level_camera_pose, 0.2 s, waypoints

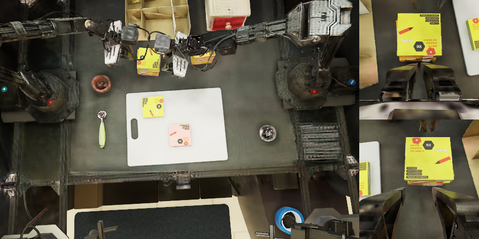R -53 927 397, -61 79 5, 8 0 100, 40. L -172 925 423, 51 85 -7, -9 -3 -100, 4. Camera 1002, 0 98 20, 100 0 0
R487732349439579505508500600040 L457731356551585493491497400004

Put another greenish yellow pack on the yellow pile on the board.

R485732351439579505508500600040 L459732356551586494491498400003
